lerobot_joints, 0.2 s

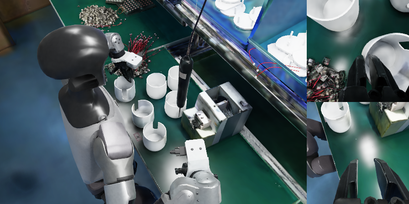R joints 14 -61 -44 -32 22 41 91, 170 -215 145, 26 62 -74, 93 -37 2, 23. L joints 8 80 16 -30 -25 46 -65, 196 216 66, 16 -38 -91, -91 -42 1, 7. Camera -65 -434 815, 30 54 -79, 87 -48 0
{"right_j1.pos": 13.7, "right_j2.pos": -60.8, "right_j3.pos": -44.3, "right_j4.pos": -32.0, "right_j5.pos": 22.1, "right_j6.pos": 41.0, "right_j7.pos": 91.1, "right_grip.pos": 28, "left_j1.pos": 8.3, "left_j2.pos": 80.3, "left_j3.pos": 15.7, "left_j4.pos": -30.4, "left_j5.pos": -25.1, "left_j6.pos": 46.4, "left_j7.pos": -65.3, "left_grip.pos": 8}

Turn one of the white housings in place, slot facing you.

{"right_j1.pos": 3.9, "right_j2.pos": -69.2, "right_j3.pos": -28.3, "right_j4.pos": -36.2, "right_j5.pos": 25.7, "right_j6.pos": 34.9, "right_j7.pos": 90.5, "right_grip.pos": 26, "left_j1.pos": 7.9, "left_j2.pos": 80.6, "left_j3.pos": 14.7, "left_j4.pos": -30.5, "left_j5.pos": -25.0, "left_j6.pos": 46.4, "left_j7.pos": -65.2, "left_grip.pos": 0}
